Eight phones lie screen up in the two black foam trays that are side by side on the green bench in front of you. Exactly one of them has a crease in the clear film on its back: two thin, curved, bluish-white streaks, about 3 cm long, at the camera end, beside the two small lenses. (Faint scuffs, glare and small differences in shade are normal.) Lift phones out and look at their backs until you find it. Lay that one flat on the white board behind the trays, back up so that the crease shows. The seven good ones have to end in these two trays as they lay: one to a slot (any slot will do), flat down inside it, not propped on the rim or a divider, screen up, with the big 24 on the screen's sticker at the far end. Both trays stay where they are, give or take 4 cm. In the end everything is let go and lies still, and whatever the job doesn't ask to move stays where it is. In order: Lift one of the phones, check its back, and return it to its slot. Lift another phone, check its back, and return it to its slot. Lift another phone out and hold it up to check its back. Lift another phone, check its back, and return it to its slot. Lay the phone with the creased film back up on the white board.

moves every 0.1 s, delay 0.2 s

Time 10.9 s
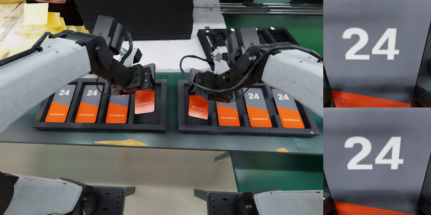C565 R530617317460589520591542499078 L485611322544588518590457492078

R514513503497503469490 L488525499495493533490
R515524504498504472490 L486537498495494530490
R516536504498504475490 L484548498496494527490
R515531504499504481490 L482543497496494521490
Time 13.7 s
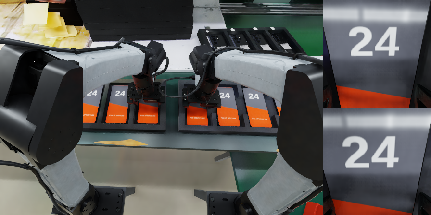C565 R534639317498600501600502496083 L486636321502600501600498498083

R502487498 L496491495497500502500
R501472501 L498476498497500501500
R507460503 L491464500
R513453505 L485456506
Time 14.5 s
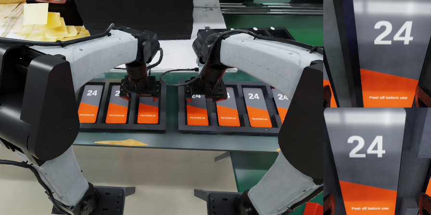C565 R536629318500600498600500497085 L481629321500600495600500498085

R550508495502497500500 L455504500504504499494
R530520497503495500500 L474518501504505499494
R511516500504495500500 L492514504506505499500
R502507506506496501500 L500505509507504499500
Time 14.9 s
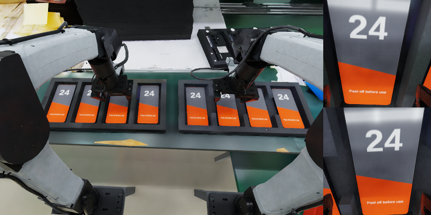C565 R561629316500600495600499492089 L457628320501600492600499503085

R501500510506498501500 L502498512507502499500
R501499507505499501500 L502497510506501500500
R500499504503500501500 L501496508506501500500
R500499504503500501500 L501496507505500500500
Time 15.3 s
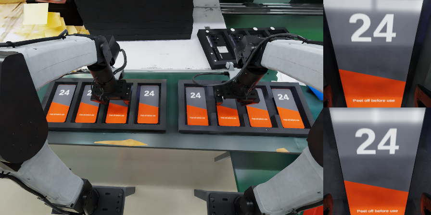C565 R562632316500600497600499496089 L456631320501600493600499499083

R499499503 L500496506504500500500
R500498502 L501496503503500500500
R500503501 L500502502
R500508501 L500507501
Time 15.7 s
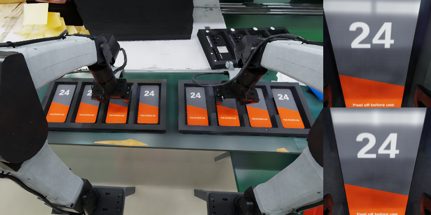C565 R562632317500600498600499497089 L457632321501600496600498498083

R500512500 L500512500
R500514501 L500514501
R500513502 L500512501
R500513502 L500510502
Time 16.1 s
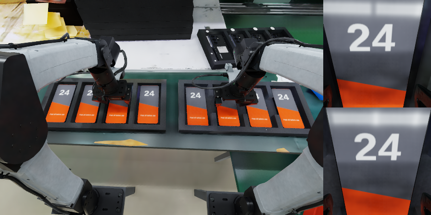C565 R562635316500600499600499497089 L457634321502600497600498498083

R500511502 L500508501
R500509501 L499507500
R500507500 L499507499
R500506499 L499507498
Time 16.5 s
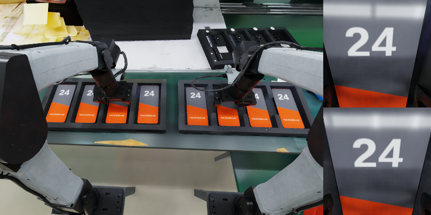C565 R562637317501600501600500497089 L457635322502600499600498498083

R500506498 L499507497
R500506498 L499507497
R500505498 L499506497
R500503499 L500505498
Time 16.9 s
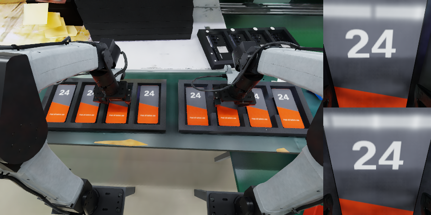C565 R562637317501600501600499497089 L457635322502600499600498498083

L500503499
hold
hold
hold
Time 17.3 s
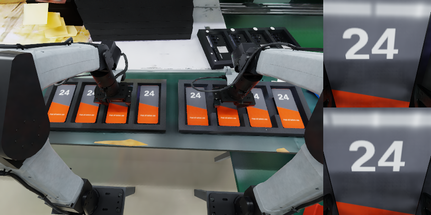C565 R562638317500600499600500497089 L457637321502600497600498498083

hold
L500500501500500500495
L500501501500500500495
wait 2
R500500500500500499478 L500500501501500500489
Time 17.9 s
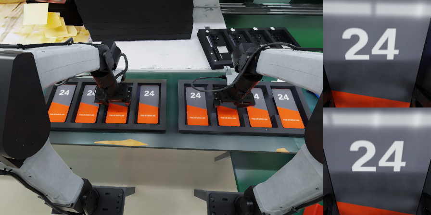C565 R562638317500600499600500497089 L457637321502600497600498498079

R500500500500500499478 L500500501501500500489
R500500500500500500488 L500500501501500500489
R499500500500500500490
R499500500500500500490
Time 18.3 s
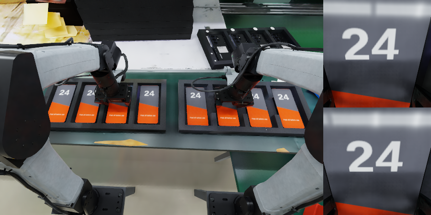C565 R562638317500600499600500497078 L457637321502600497600498498078

R499500500500500500490
R501490500 L500491500
R502480500 L500481501
R498460500501501502490 L503461501501500497490
R495441502502502504490 L506441502502499495490
R484444502506503511490 L515441502505499487490
R473453499508503518490 L523449498507498480490
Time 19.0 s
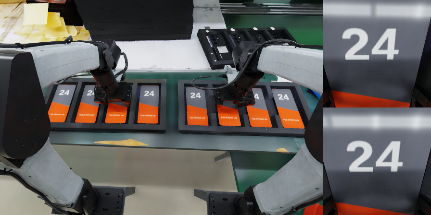C565 R562637316500600497600500497078 L457636321501600496600499498078

R465467494508504524490 L529463493506498474490
R461476494508504527490 L531472493506498471490
R459479496508504528490 L533476494506498470490
R458476501511504529490 L536474498508498469490
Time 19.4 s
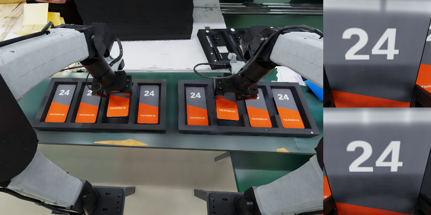C565 R555624317485599503599515495078 L462623322516599502599484499078

R456473507514505530490 L538469503511498468490
R455471508515505530490 L538467505512498467490
R455470509515504531490 L538466505513498466490
R455468510515504531490 L538465506513498466490
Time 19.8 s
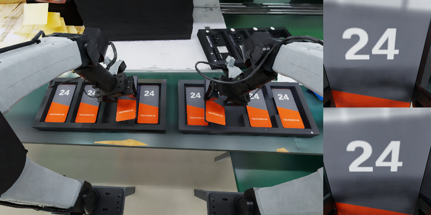C565 R544623314461592508592539491078 L469621319539592504592461501078

R465471511514502524490 L530468507511498473490
R475474511512501517490 L521469509510499480490
R484476512510500511490 L514472511509500486490
R489478509509499508490 L510475508508501490490
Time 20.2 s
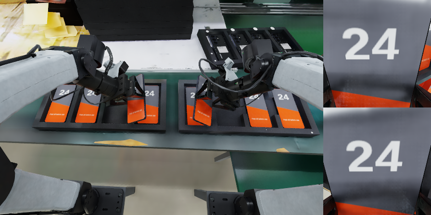C565 R535621314443581516580559489078 L477618317558581510581441503078

R490480507508499506490 L508477506507501491490
R491481506508499506490 L508477505506501492490
R493484505507499504490 L507480504505501493490
R495489503505499503490 L506485503504501495490
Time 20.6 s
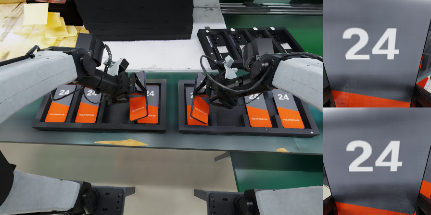C565 R533618316440577520577563490078 L478616319562577513578437501078

R497496501 L504491503502500497490
L502495503
R500502499 L500497503
L500498503
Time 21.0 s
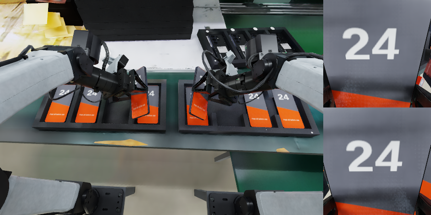C565 R531615317437574524575566495078 L480612319566573515574433499078

L500498503
L499499502
hold
hold
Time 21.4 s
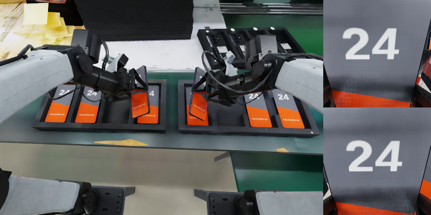C565 R531615317437574524575566494078 L480611320567573515574433499078

hold
R512503501499500492490 L491504501500500508490
R523506501498499484490 L482506502500500515490
R534508501498499477490 L474510502499500522490
R540509503498499473490 L469515499498500527490
R544513501497499471490 L466520496496500529490
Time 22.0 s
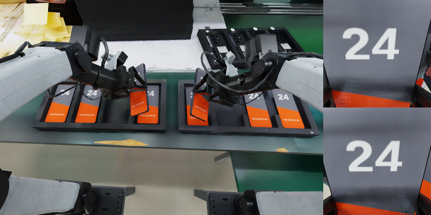C565 R533615317441577523579562495078 L478610321563576517577437498078

R547515500495499470490 L465523494494501530490
R549516500495499470490 L464523494494501531490
R550516500494499469490 L464524495494501532490
R551516499494500469490 L464525494493501532490
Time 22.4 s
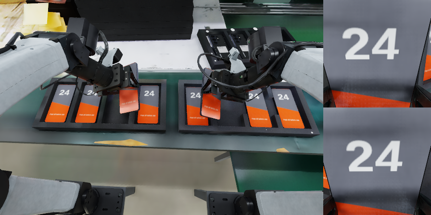C565 R543616318460589522591542496078 L470611323544588520590456498078

R551515499494500468490 L463525494493500533490
R547526499495500471490 L465536494493500530490
R543538500495500474490 L469547494494500527490
R532533500496500481490 L476542494494501520490
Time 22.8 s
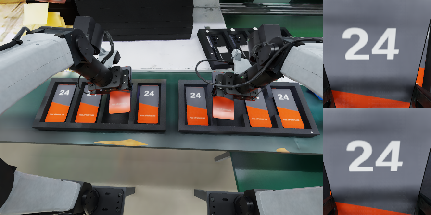C565 R554619318483597520598518496078 L462615324521596518598479499078

R524525499496500487490 L482533492495501514490
R518511501498500491490 L487520494496501510490
R515505502500500493490 L489514495497501509490
R514511500499501493490 L490520493496501508490
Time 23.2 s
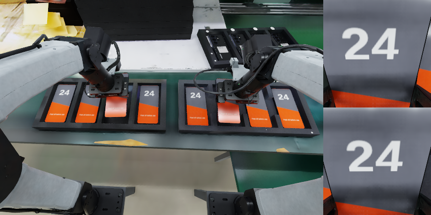C565 R559627317495599517600505497078 L458623323509598516600491499078

R514518498498501493490 L490526492496501508490
R512520492497501494490 L492528486495501507490
R510521488496501496490 L493527482495501506490
R509516488496501496490 L494521484495501505490
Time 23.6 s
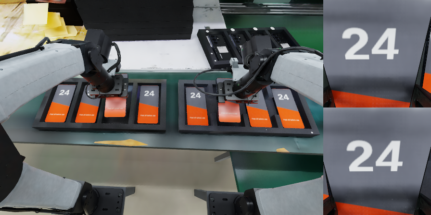C565 R560629318498598518600503497078 L457626324506598517600494499078

R509512492496501496490 L495516487495501505490
R508511493492500496490 L495514492492501505490
R508514493488500497490 L495516493489501505490
R508517493484500497490 L495519493485501505490
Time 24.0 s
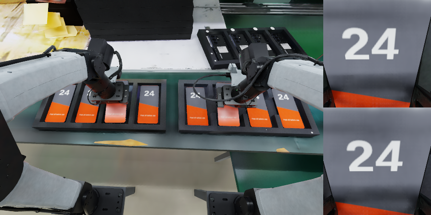C565 R561632316498599517600503497078 L457630320506599514600494499078

R508516493483500497490 L495519493484501504490
R508513494486501497490 L495516492486501504490
R508510494489501497490 L495514490488501504490
R508507494492501497490 L495511489491501504490
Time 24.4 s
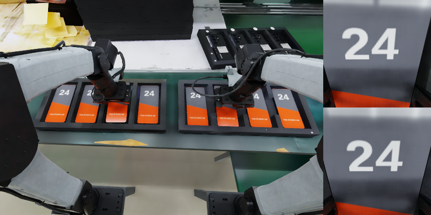C565 R561637316498600507600503497078 L457634322504600505600496499078

R508505494494500496490 L495508490493501503490
R508505494495500496514 L495506490494501503514
R508505494495500496505 L495506490494501503505
R508505494495501496500 L495506489494501503500
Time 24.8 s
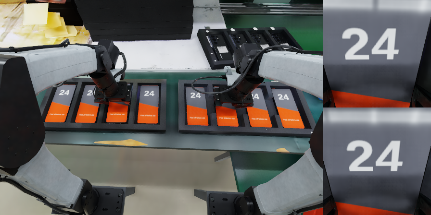C565 R561638316498600503600503497079 L457636322504600502600496499080

R508505494495500497495 L497507489494501503500
R507504494495500497500 L497507489494501503500
R506503494496500498500 L497506491495501502500
R505503494497501498500 L497504494496500502500
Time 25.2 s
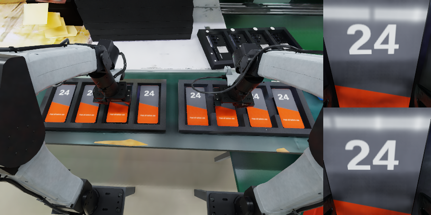C565 R561638317499600502600501497083 L457636321503600501600497498083

R504488496497501498500 L498487499
R503473497498501498500 L500473501499500501500
R510461500 L491462503
R514455502 L482458503
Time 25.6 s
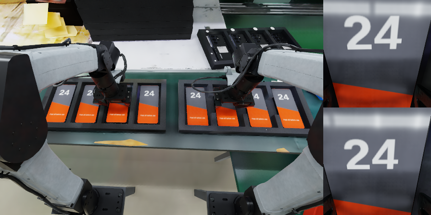C565 R562637316500600500600500497083 L456635320503600497600497498083

R532464500501500502507 L461467499501500501506
R547475497501499502507 L442477498502499501506
R557486495501498502500 L433487496
R559492497502496502500 L432492497502502501500
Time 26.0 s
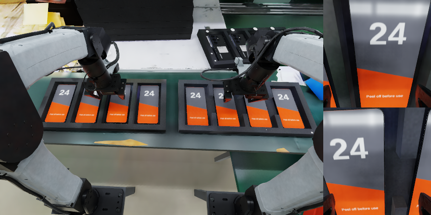C565 R571628317502600498600498494087 L450627323503600496600497499087

R539508501502494502500 L453506500503505501494
R520524503502493503500 L472519503503506501494
R502523505502494503500 L489519504503505501500
R493515507503495503500 L498517503501504501500
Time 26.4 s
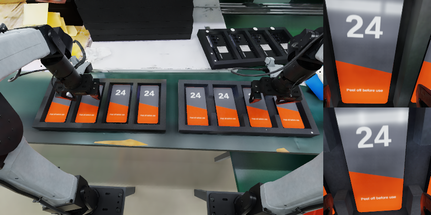C565 R592627314502600497600497491089 L429626321503600496600497503085

R493504509504497502500 L499508503
R493501509505498502500 L499504504
R493501507504498502500 L499503502
R492501505503498503500 L500503502
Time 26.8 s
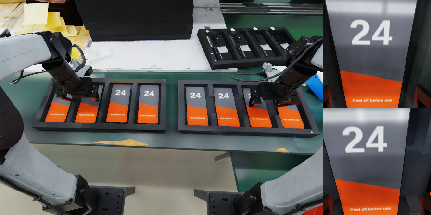C565 R593631314502600496600498494089 L428630322502600496600497499083

R492499504502499502500 L500503500
R494498503 L500502500
R496504501 L500506500
R499509500 L500511500
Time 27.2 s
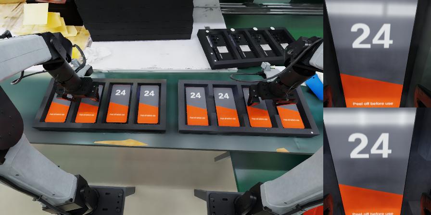C565 R592632315501600498600499496089 L428631322502600498600498499083

R500513499 L500515499
R501515501 L500517500
R501515501 L500513501
R501515501 L499510502
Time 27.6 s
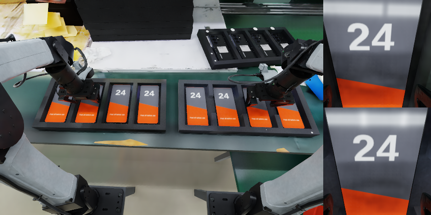C565 R591634315500600499600500496089 L428634322502600497600498499083

R501511500 L499505502
R501507500 L500503502
R501505500 L500502500
R501504499
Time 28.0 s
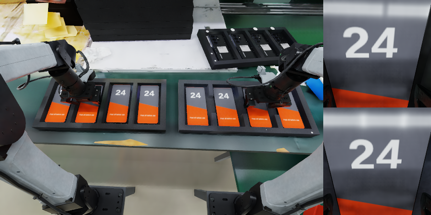C565 R591637316501600500600499496089 L428636322502600498600498499083

R501504499 L500502499
R501504498 L500502499
R501502499 L500502499
hold
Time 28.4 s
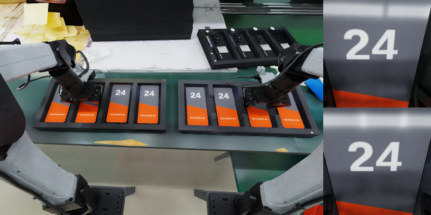C565 R591638316501600500600499496089 L428637322502600498600498499083

hold
hold
hold
R501500500500500500479 L500499500500500500484
R501500500500500500479 L500499500500500500484
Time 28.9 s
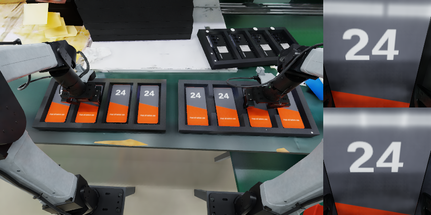C565 R591638316500600499600500496089 L428637322502600498600498499083

R501500500500500500488 L500500500500500499490
R500500500500500500490 L500500500500500499490
R500500500500500500490 L500499500500500500490
R500500500500500500490
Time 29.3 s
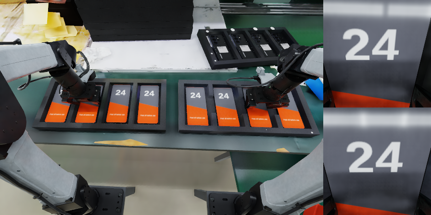C565 R591638316501600499600499496078 L428637322502600498600498499078

R500490500 L501490501
R500480500 L500480502
R494460500501501502490 L507460501501500497490
R489442502502501504490 L513442503503500495490
R468444502506502511490 L532445501505499487490
R446452500508502518490 L550452499508498480490
R428464496509502524490 L564464495508498475490
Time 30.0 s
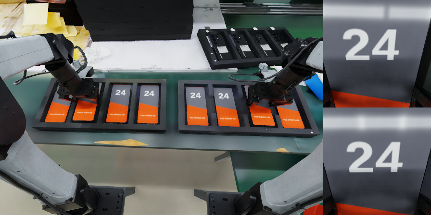C565 R590632316498600498600502495078 L429630323504600496600496498078

R420474495508503528490 L569471495508497472490
R420478496508504529490 L570474494507496470490
R421476500510505529490 L570473498508495469490
R422473505512506529490 L570471502510494469490
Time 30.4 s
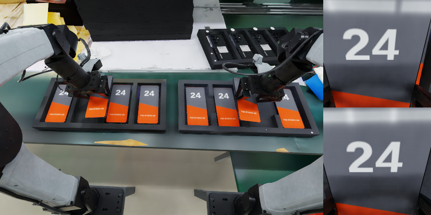C565 R571624316479598504598522495078 L445622321523597501597477497078

R422471508514506530490 L571469505512494468490
R422470510515506531490 L571467506513494468490
R422470511515506532490 L571465508513494467490
R444472513513505524490 L551468510511495474490
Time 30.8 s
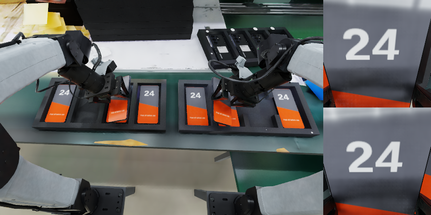C565 R548622313456589510589545492078 L464620318546589505589454500078

R467473515512504517490 L532471513509497481490
R485475516511503511490 L516474513508498487490
R492478512510501507490 L510477511508498491490
R493480508508500506490 L508478509507499492490
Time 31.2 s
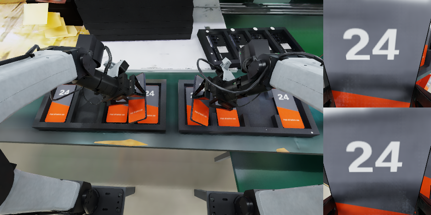C565 R533620314441579516579561490078 L478617317561579510579439501078

R494481506508499506490 L507479507507499493490
R495483505507499505490 L506481505506500494490
R497489503505499503490 L504486504504500495490
R499496502 L502493502502500497490
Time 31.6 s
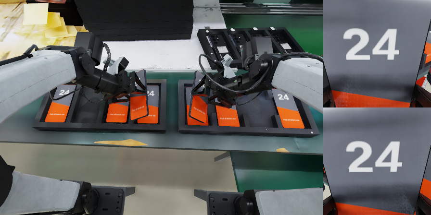C565 R531617316438576521577564492078 L479614319564576513576435500078

L501499502
R501502500
R501502500
R501502500
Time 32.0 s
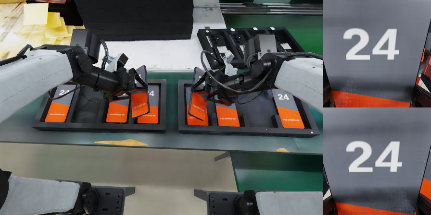C565 R531614317437574523575566495078 L480611320567573516574433499078

R500502500
R500502500
R500502500
hold
hold
R501502500
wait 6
R522504500499500492490
R543507500499500484490
R561509500498499478490
R568507500498498474490
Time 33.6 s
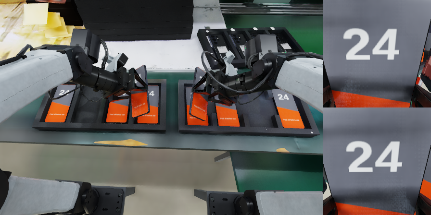C565 R533615317438575523577564495078 L480611320567573516574432498078

R568507497497496473490
R568508494495496472490
R569509493494496472490 L497486500
R570508493494496471490 L495472501
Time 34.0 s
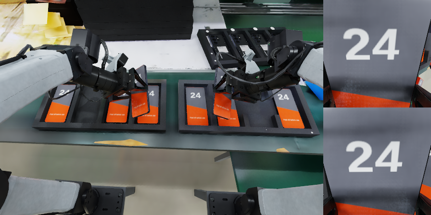C565 R554617318457587524589546494078 L480611320567573516574432498078

R570508493495496471490 L498461503500500496490
R571506494495496471490 L500457504501499492490
R562518495495497474490 L508467501499499487490
R553530497496497477490 L515475500498499483490
